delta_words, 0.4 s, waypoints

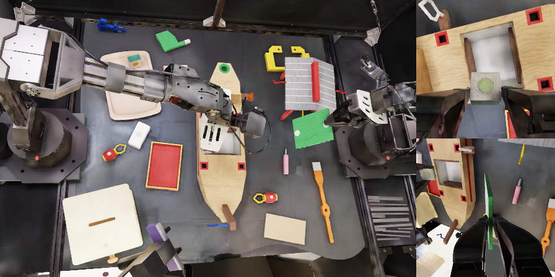R 415 637 278, -53 85 3, 85 53 3, 5. L 146 740 278, 22 97 9, -17 13 -98, 35. Camera 861, 17 93 32, 98 -18 0

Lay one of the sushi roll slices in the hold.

R right 0 tipaway 0 close 5 L right 40 down 5 near 6 tipnear 5 ccw 7 tipright 6 close 35
